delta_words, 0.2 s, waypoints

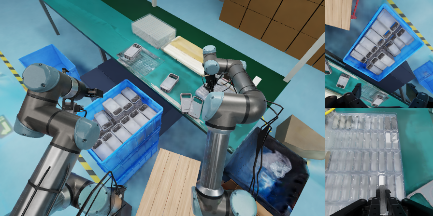R 367 971 784, 24 94 -25, -70 -1 -71, 13. L -293 618 465, 4 88 48, -100 1 6, 88. Camera 1039, 2 84 55, 100 -3 0

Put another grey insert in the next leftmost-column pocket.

R left 14 away 14 tipaway 0 close 1 L right 0 open 1
